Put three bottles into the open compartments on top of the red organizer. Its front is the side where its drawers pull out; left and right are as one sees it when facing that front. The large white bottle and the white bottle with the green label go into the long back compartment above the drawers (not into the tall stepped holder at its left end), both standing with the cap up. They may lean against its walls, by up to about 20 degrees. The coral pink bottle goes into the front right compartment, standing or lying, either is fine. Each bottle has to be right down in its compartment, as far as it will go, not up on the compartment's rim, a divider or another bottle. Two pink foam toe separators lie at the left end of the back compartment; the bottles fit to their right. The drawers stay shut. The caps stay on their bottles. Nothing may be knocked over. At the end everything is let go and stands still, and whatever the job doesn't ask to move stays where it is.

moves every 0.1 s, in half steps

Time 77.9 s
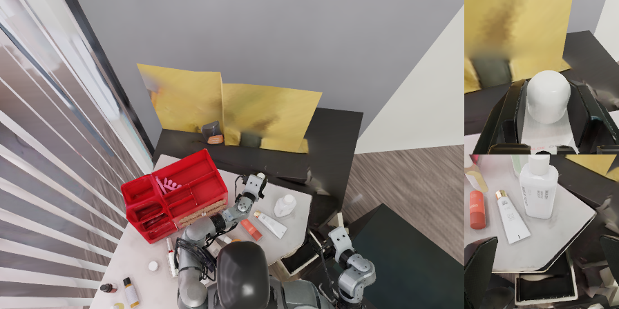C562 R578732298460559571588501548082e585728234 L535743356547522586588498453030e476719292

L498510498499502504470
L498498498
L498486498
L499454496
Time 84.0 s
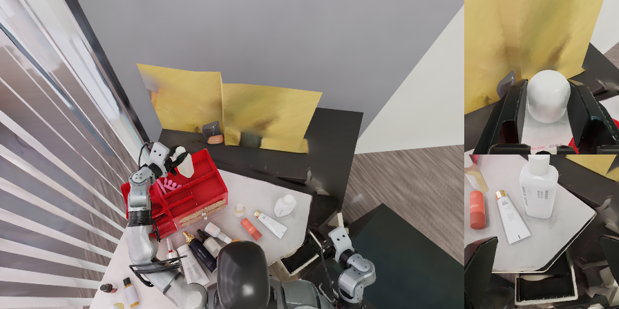C562 R578732298460559571588501548082e585728234 L466696358561525575578498437030e445693279

L497510495505504497490
L503510496505504497490
L502512498
L502510498
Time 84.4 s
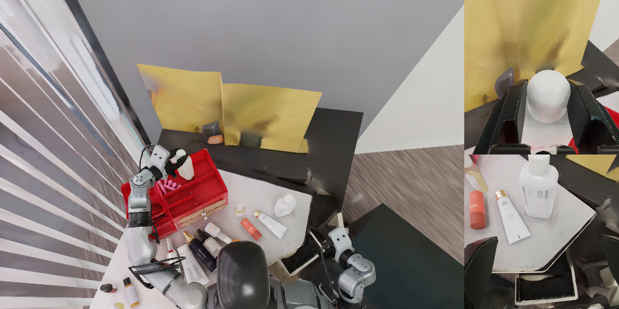C562 R578732298460559571588501548082e585728234 L466701358562525574577498436030e444695278

L500506498
L500506498
L500504498
L500502500
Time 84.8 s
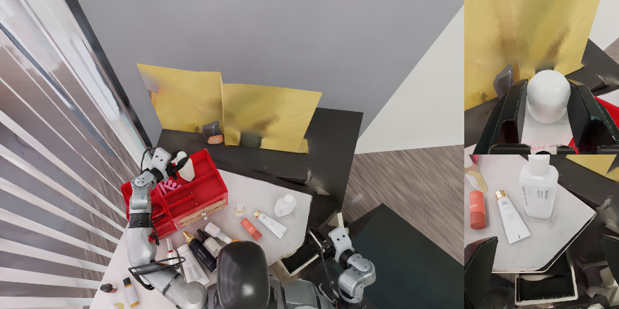C562 R578732298460559571588501548082e585728234 L466704358563525574577498436030e443697278

L500500500
L500500500
L500502498
L500500498
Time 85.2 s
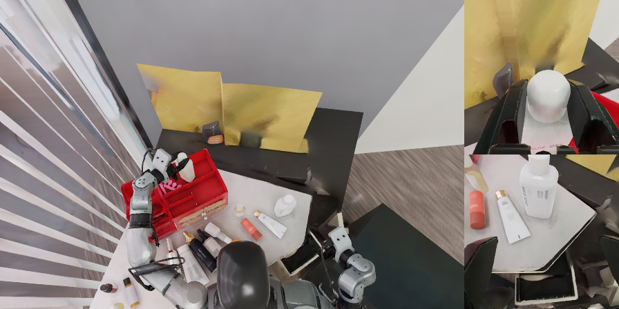C562 R578732298460559571588501548082e585728234 L466706358563525574576498436030e443698278

L500498500
L498498500
L498498500
L500500498
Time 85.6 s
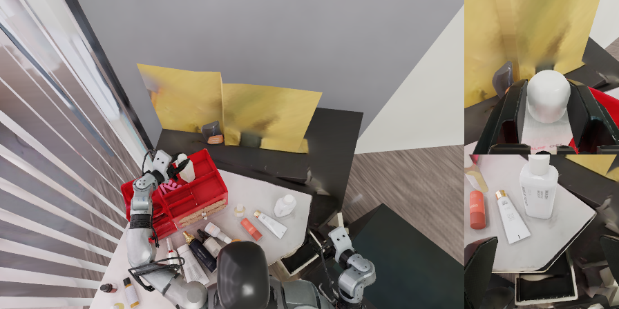C562 R578732298460559571588501548082e585728234 L466708358563525574577498436030e443699277

L500498500
L500500500
L498502500
hold
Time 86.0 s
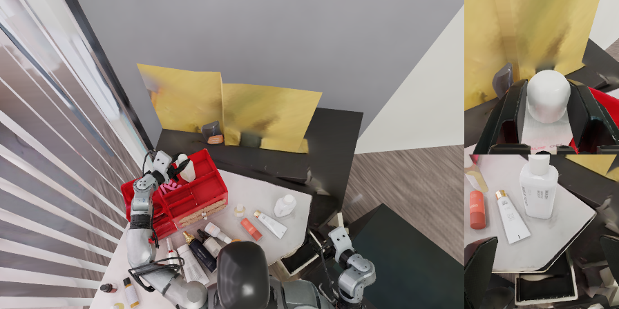C562 R578732298460559571588501548082e585728234 L466708358563523574576499435030e442699277

hold
hold
hold
hold
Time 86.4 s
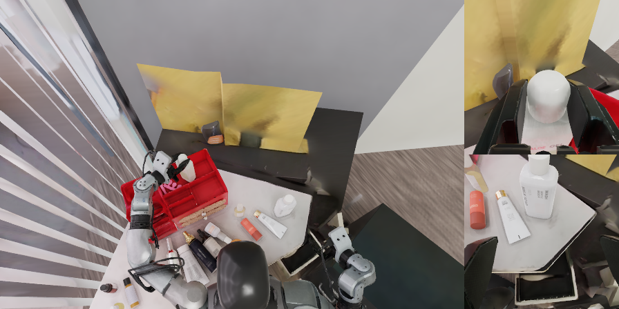C562 R578732298460559571588501548082e585728234 L466708358563522574577499436030e442699277

hold
hold
hold
L500502500498500500520
L500502500498500500520
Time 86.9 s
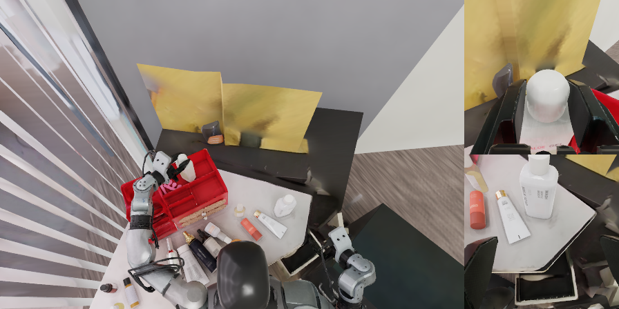C562 R578732298460559571588501548082e585728234 L466708358563522575577498436039e442699277

L500502500498500500516
hold
hold
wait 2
L500464500
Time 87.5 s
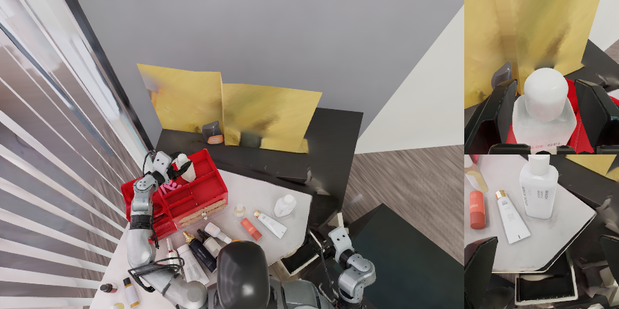C562 R578732298460559571588501548082e585728234 L466708358563522574576498436048e443699277

L498430500
L502408512500488500500
L502412525498476502500
L503412531496468501500
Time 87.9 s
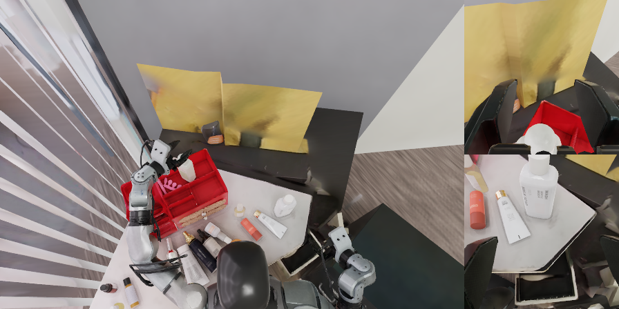C562 R578732298460559571588501548082e585728234 L468690360559520579580498441048e446691279

L501410533496464501500
L494450521495474503500
L484488511495484503500
L485510506495492503500
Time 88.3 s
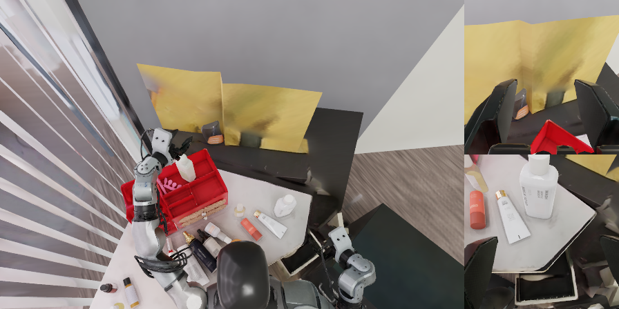C562 R578732298460559571588501548082e585728234 L468680363549521585587496451048e451685282

L493506503
L496504501
hold
hold
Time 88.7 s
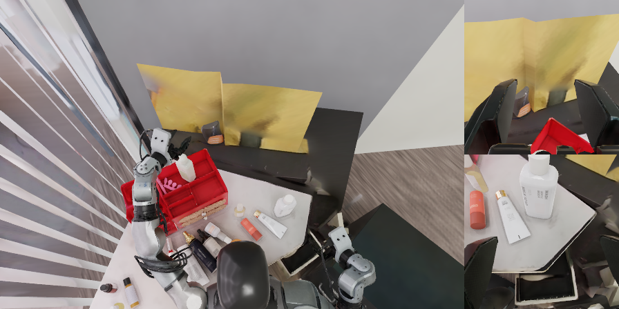C562 R578732298460559571588501548082e585728234 L467681364547522586588497452048e451685282

hold
hold
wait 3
L518512503499506508500e505502505
L562542506495520528500e518504515
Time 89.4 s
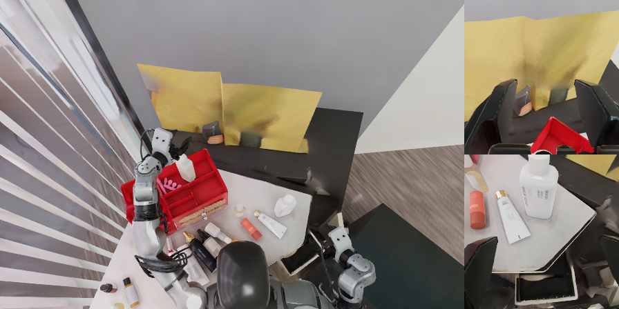C562 R578732298460559571588501548082e585728234 L469682364548524584587500451048e453685283

L623586504493542554500e534510528
L676640489491566578500e550516539
L706690456488590595500e564522543
L706726407486610605500e576528543
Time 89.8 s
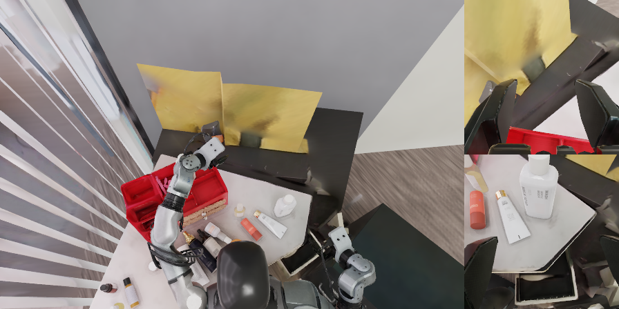C562 R578732298460559571588501548082e585728234 L504708359562556556548529417048e462688289

L622654427490574571500e549520524
L593662396490582571500e549524520
L581686357485600579500e562530518
L575714308479626592500e578536519
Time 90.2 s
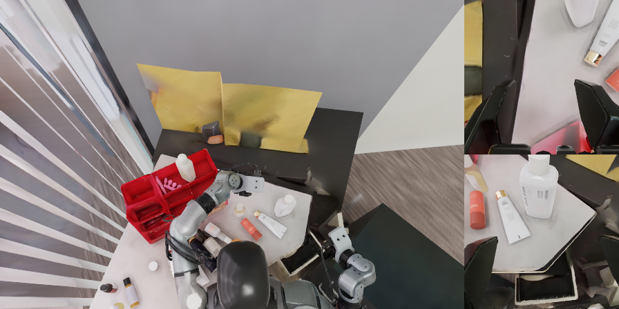C562 R578732298460559571588501548082e585728234 L525741335547587514476527407048e474692294

L518682321480614582500e567532509
L481634359483592566500e550526504
L473582410489560543500e530520501
L478536462494528521500e510510500
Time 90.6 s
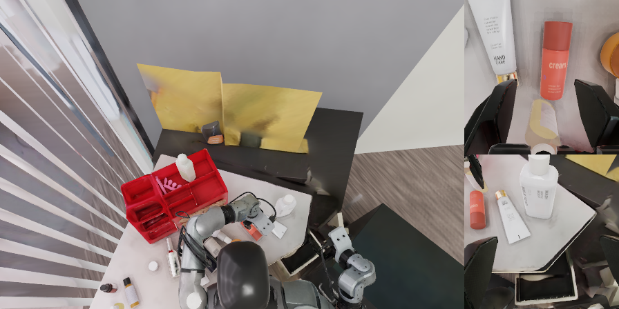C562 R578732298460559571588501548082e585728234 L525763312513599489427502432048e483697295

L489512490497508506500
L496504497
hold
hold
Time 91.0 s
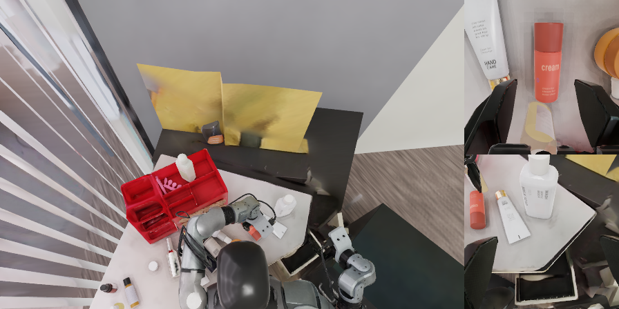C562 R578732298460559571588501548082e585728234 L524764311511599488425500434048e483697295

hold
hold
hold
hold
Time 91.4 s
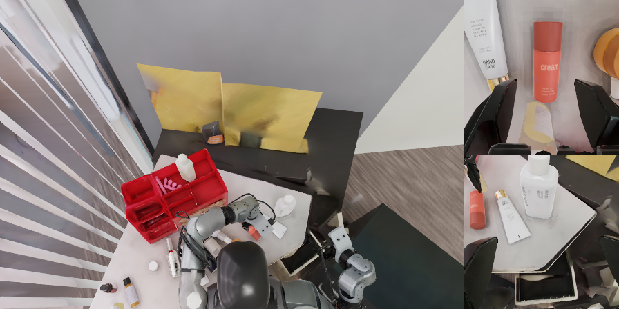C562 R578732298460559571588501548082e585728234 L524764311511599487425500433048e483697295

hold
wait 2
L502512498
L503524496
L503530494
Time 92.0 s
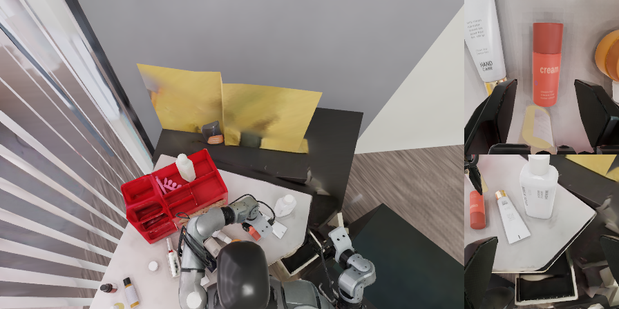C562 R578732298460559571588501548082e585728234 L524766310512598487426500433048e483699295

L503532494
L503534496
L503534496
L502534498
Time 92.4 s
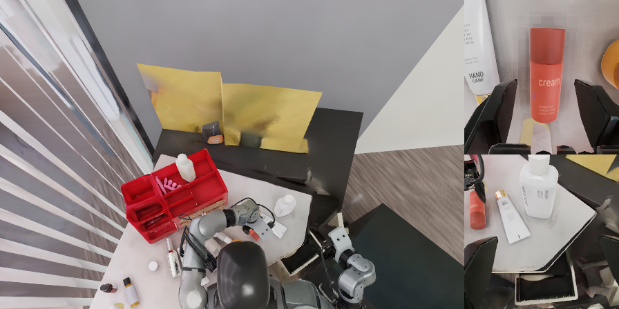C562 R578732298460559571588501548082e585728234 L525772309512598487426500433048e484703295

L502534498
L502534498
L504534499
L502524498
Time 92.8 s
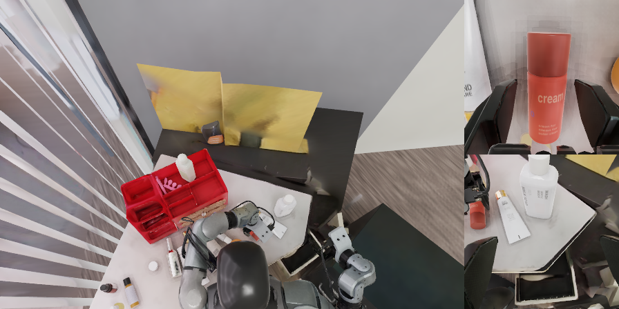C562 R578732298460559571588501548082e585728234 L526778309512598487426500433048e486707295

L502518498
L500514498
L500512498502500502460
L500506498502500502460
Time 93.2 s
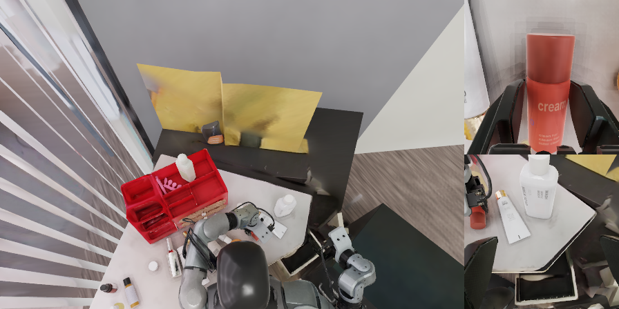C562 R578732298460559571588501548082e585728234 L526780308512598487426500433034e486708294

L500504498502500502465
L500502498500502502468
L500502498500502502468
L500502498500502502468
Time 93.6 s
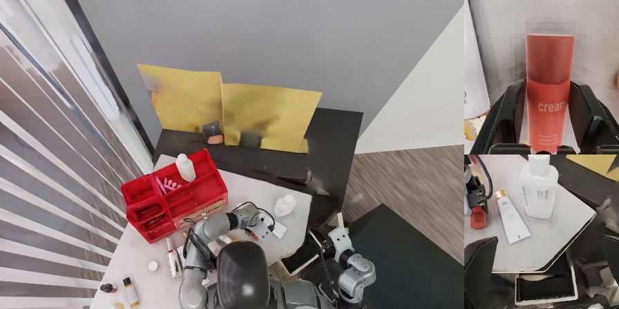C562 R578732298460559571588501548082e585728234 L526780308511599487426500433033e487708294

L500490498
L500478498
L500444498
L502414498
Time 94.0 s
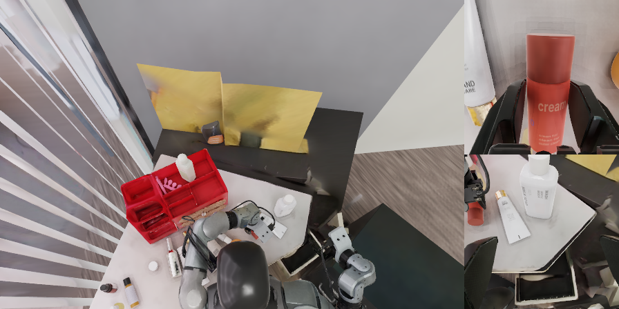C562 R578732298460559571588501548082e585728234 L525774310510599489425500434033e486704295

L503398492
L506398487
L502398486496484497490
L500396486496470497490
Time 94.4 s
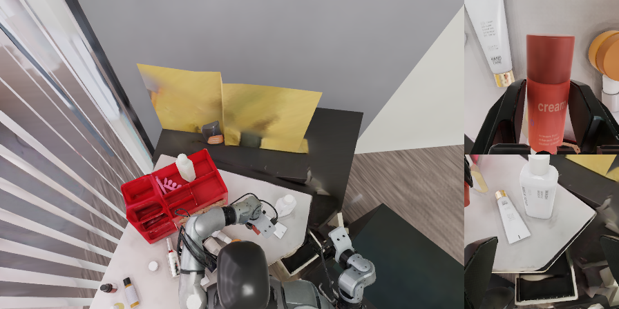C562 R578732298460559571588501548082e585728234 L525756310510599491429501430033e483691294

L497398483494462497490
L497398481494460497490
L497398483494458497490
L497398483494458497490
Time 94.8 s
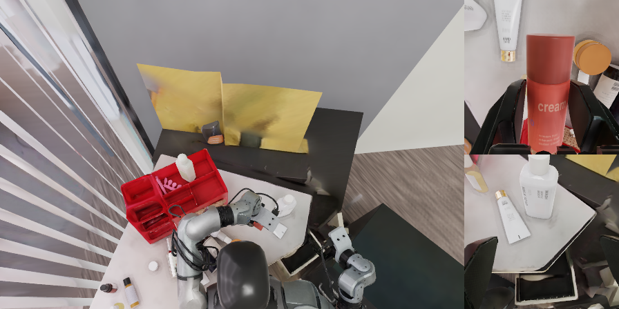C562 R578732298460559571588501548082e585728234 L524738309513599494448501415033e480680290

L498422486494468497490
L500446490494478497490
L501472494496488497490
L502484498497494495490
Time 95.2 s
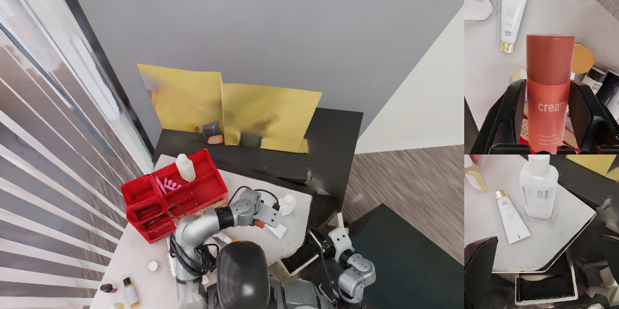C562 R578732298460559571588501548082e585728234 L523730307513599494458500409033e480675287

L502490498
L502492500
L504492501
L504492499
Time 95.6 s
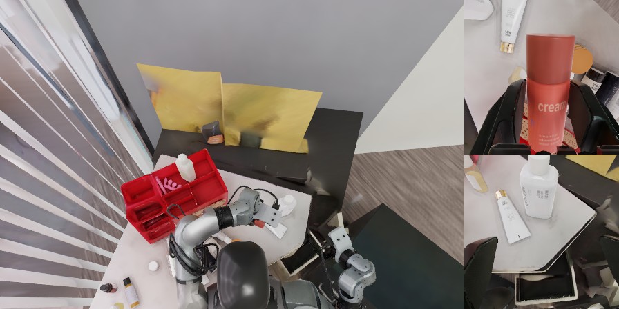C562 R578732298460559571588501548082e585728234 L523729307514599493459500409033e480675287

L502494498
hold
hold
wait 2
L484496524504484501490e494498499
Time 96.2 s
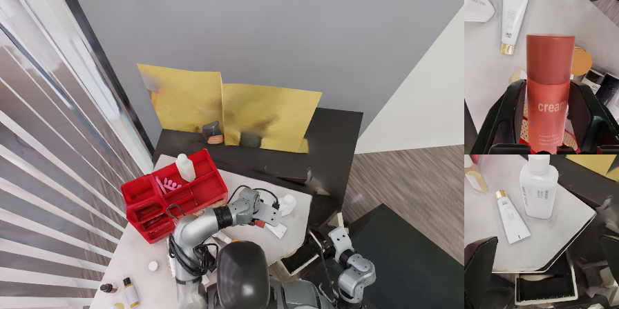C562 R578732298460559571588501548082e585728234 L523728307515599493460500408033e478675287

L434486576510446500490e472498497
L360476631518400501490e446500495
L295472646520370501490e430504492
L276480614516372503490e433508489
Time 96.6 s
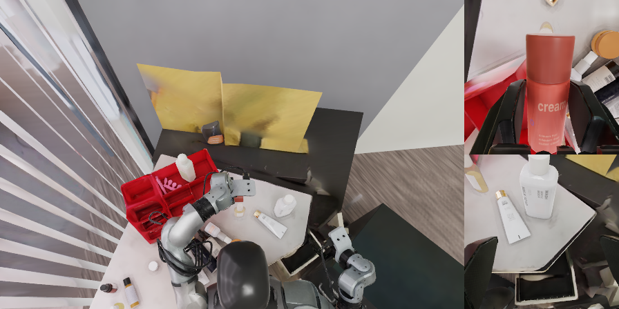C562 R578732298460559571588501548082e585728234 L500723327517598511516509402033e470674286

L320492567509404506490e453508490
L402500528503450507490e480504497
L462504510501482506490
L485504504501494506490
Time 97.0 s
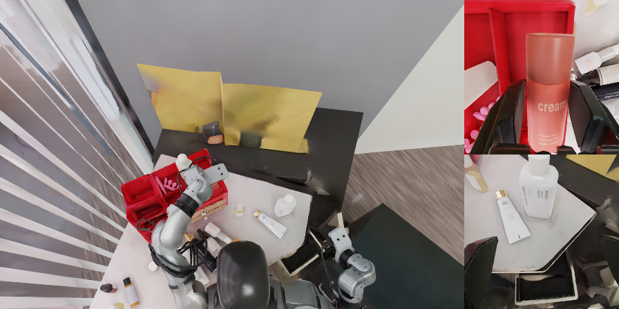C562 R578732298460559571588501548082e585728234 L483722333511598518545511412033e465675284

L491504503
L492504501
L494504501
L496504501
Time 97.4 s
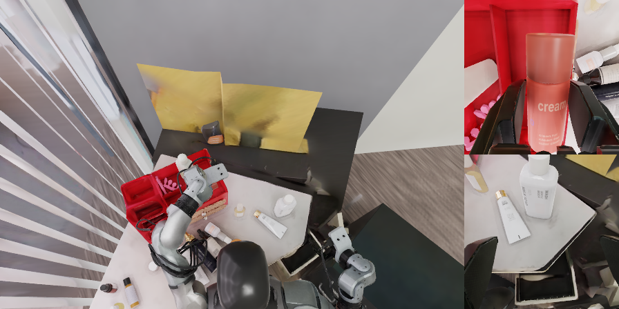C562 R578732298460559571588501548082e585728234 L483723333510598518546512412033e465675284

L496502501
hold
hold
hold
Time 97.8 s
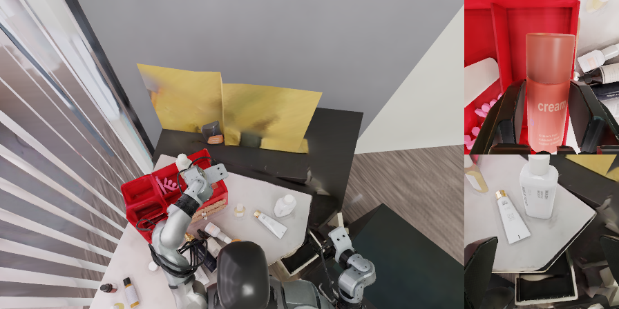C562 R578732298460559571588501548082e585728234 L482723333509598519546513412033e465675284

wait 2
L503510507
L506518515
L508520524
L510518526
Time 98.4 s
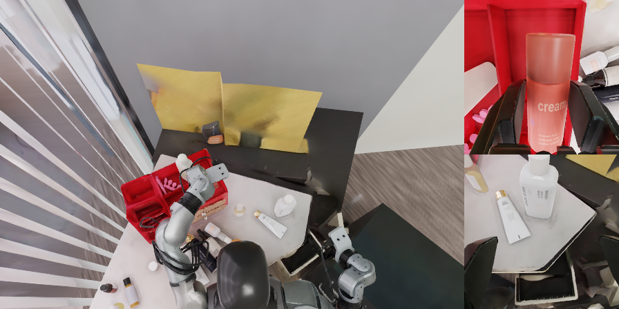C562 R578732298460559571588501548082e585728234 L483727335508598517546512412033e467678287

L507512521
L509510522
L510512524502500498490
L510516524
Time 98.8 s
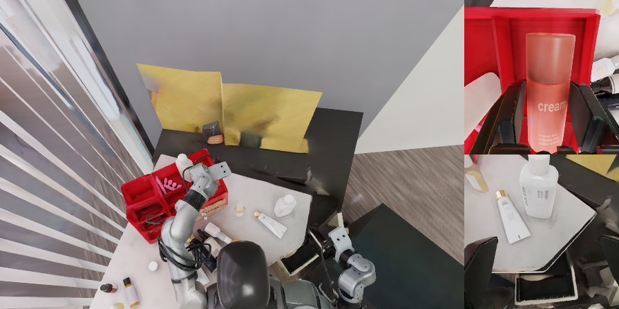C562 R578732298460559571588501548082e585728234 L484731339507598517546512412033e470681289

L508516526
L505512521
L502512512
L497514506
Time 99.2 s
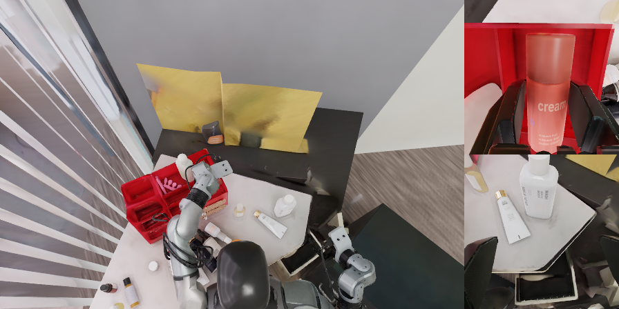C562 R578732298460559571588501548082e585728234 L485734342507598518546512412033e472684291

L499518504
L504518501
L506516501
L506514499
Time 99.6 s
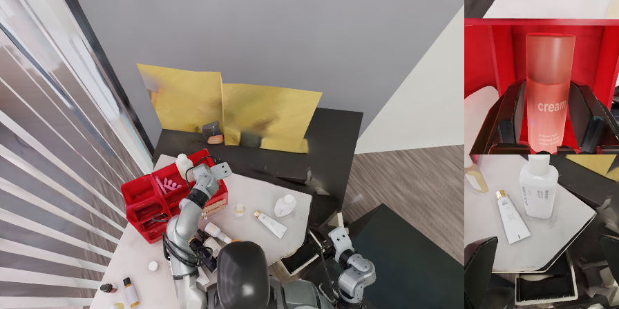C562 R578732298460559571588501548082e585728234 L485738342506598518546513412033e472686292

L506512499
L506510499
L504510499
L504508501
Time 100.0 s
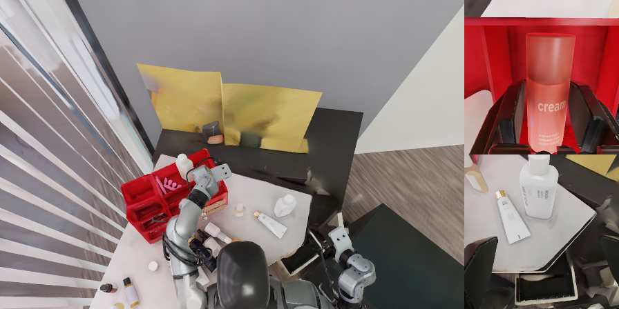C562 R578732298460559571588501548082e585728234 L485740342506598518546513412033e471687292

L504508499
L506506501
L506506499
L506506501
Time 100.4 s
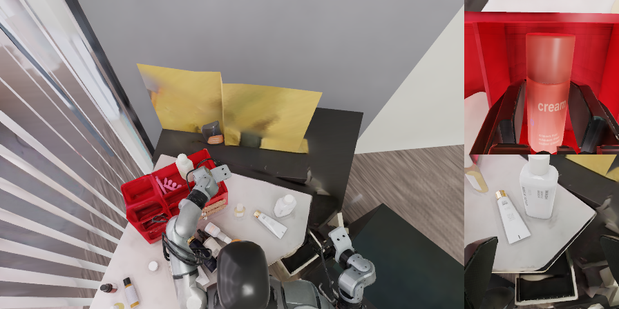C562 R578732298460559571588501548082e585728234 L484742342506598518546514412033e471688292

L508506499
L506506501
L508508499
L508508499
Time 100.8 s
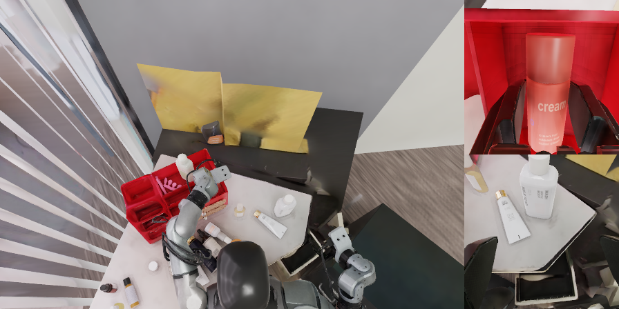C562 R578732298460559571588501548082e585728234 L484744342506598518546514412033e471689293

L508508499
L506506499
L506504499
L507504497
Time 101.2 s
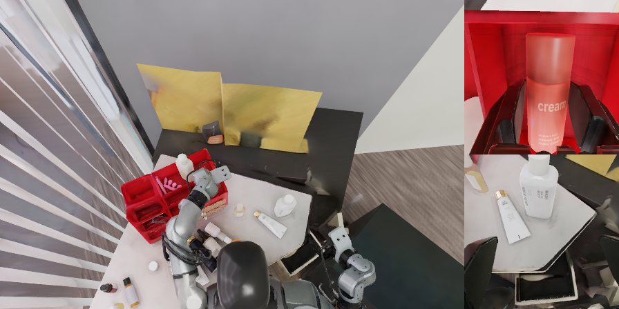C562 R578732298460559571588501548082e585728234 L484744342506598519546514412033e470689293

L507504497
L507504497
L507502497
L507502497
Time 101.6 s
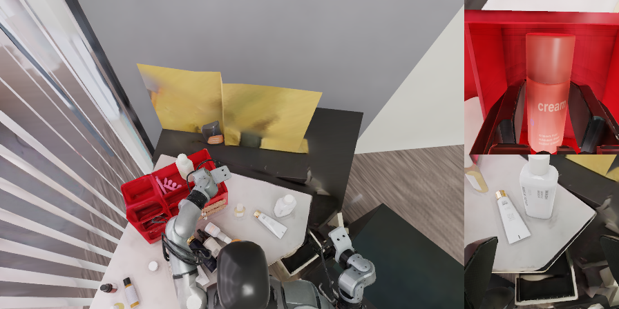C562 R578732298460559571588501548082e585728234 L484744342507598519546514413033e470689293

L507502497
L506502499
L504502499498500498514
L504502499498500498512
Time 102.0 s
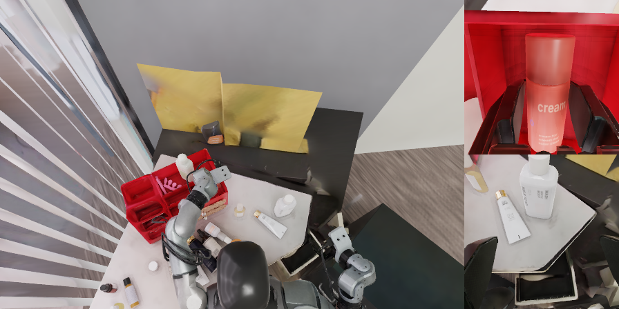C562 R578732298460559571588501548082e585728234 L485745342508598519546513412038e470689293

L504502499498500500509
L498494502
L498494502
L495494503
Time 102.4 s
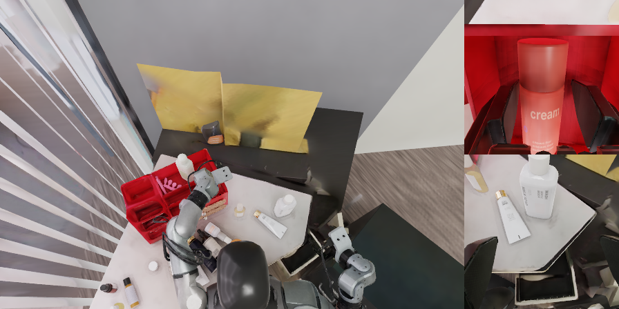C562 R578732298460559571588501548082e585728234 L486745342508598517546512412043e470689292

L493456495
L490418488
L504406488506506487500
L517420495512512476500
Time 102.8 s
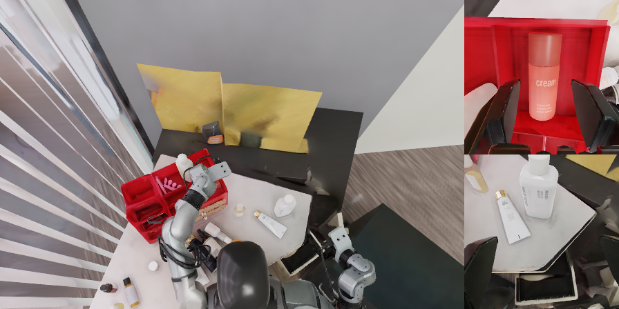C562 R578732298460559571588501548082e585728234 L485732341513597520547512412043e469683290

L531434499515514468525
L541436499516516466525
L541438499514516468513
L539438498515516468500
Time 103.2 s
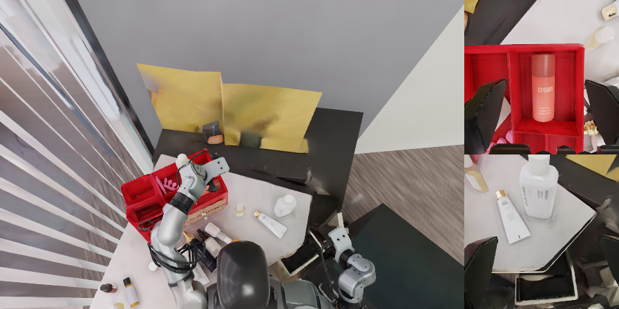C562 R578732298460559571588501548082e585728234 L489723341530592527543512411067e463679286

L529458499510512479500
L519478497506508489500
L512492498
L510494500
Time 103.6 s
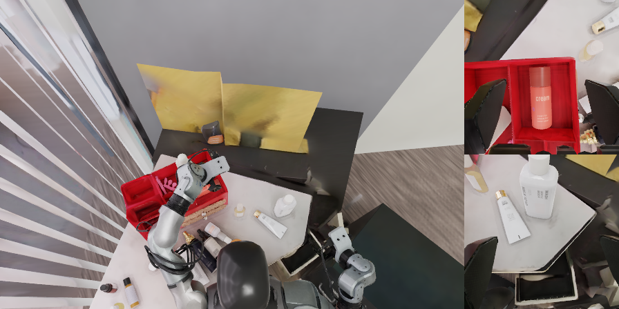C562 R578732298460559571588501548082e585728234 L492718341539588528540512409067e461679285

L506494501
L506494501
L504494501
L502496500
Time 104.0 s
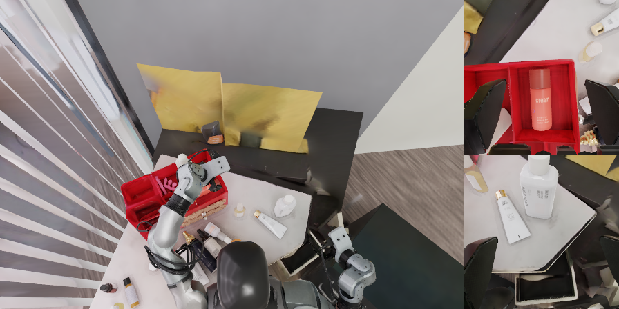C562 R578732298460559571588501548082e585728234 L492717341539587529540512409067e461679285

hold
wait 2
L510506502500502500500e503504505
L536522504500510498500e512516514
L574546504503522494500e522534528
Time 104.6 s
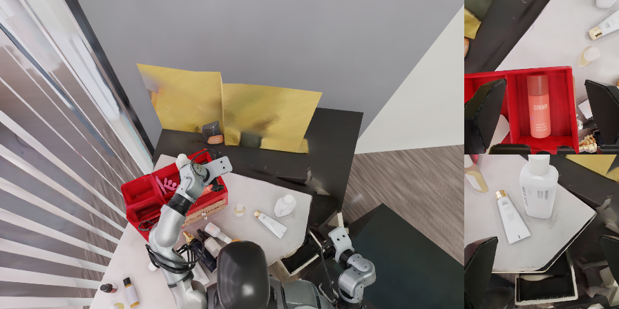C562 R578732298460559571588501548082e585728234 L497720341542587527537511408067e463681287

L613566501504532488500e530554538
L645572492508538479500e536570540
L666566477508538467500e540582537
L672548466508532455500e540592527
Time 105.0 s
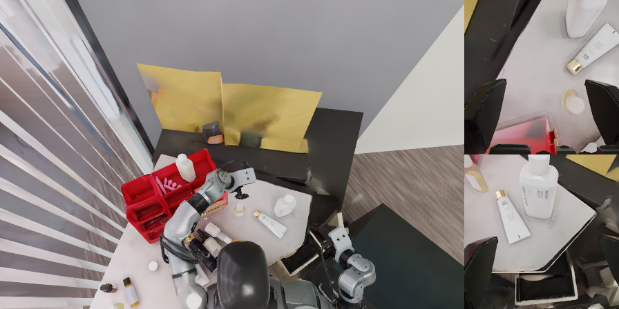C562 R578732298460559571588501548082e585728234 L522735337559579516517507402067e469694293

L667526459505522444500e538594516
L648502462502512440500e535590508
L621482470499502443500e531578499
L587474480500498453500e523562494
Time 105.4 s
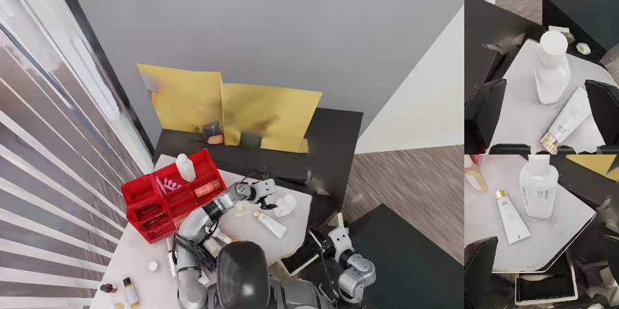C562 R578732298460559571588501548082e585728234 L547738330583555511513500401067e475709295

L550476490499496467500e513540494
L525482496503498482500e505518497
L513488496503502492500
L508494491
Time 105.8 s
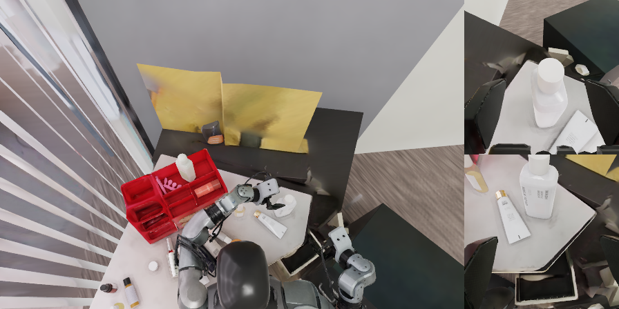C562 R578732298460559571588501548082e585728234 L551735331588546513515499401067e477713294

L506498491
L506498491
L506498491
L505498493
